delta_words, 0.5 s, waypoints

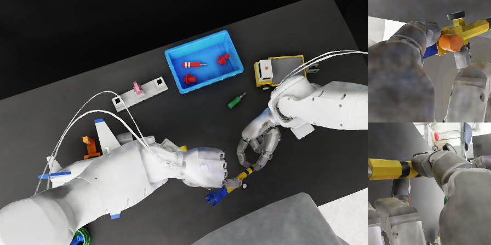R 181 925 70, -6 30 -95, 48 -83 -29, 11, tips -38 -90 191, -36 -107 192, -19 -80 96, 0 -82 92, 20 -87 81. L 103 888 32, 44 90 -8, 89 -42 16, 24, tips -43 84 195, -40 114 195, -17 78 100, 1 80 93, 21 83 84. Camera 998, 0 98 20, 100 0 0

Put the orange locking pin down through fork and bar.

R right 0 tipaway 0 close 11t500500500i500500500l500500500 L left 5 up 8 away 11 tipaway 0 open 3t500501500i500500500m500500500
